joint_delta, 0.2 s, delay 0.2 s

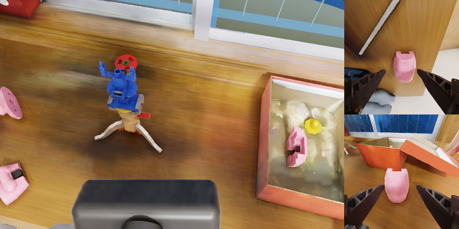R joints 5 76 -45 -99 46 -26 48, 41 -467 66, 86 10 -50, 11 -99 -1, 81. L joints -35 -34 107 -68 -2 -9 -14, 350 708 67, 20 45 -87, -92 40 0, 82. Camera 0 -25 854, 49 2 -87, 2 -100 -1

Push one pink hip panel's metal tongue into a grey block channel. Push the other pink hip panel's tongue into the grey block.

R510504490507492497490501 L523506488519501495509501
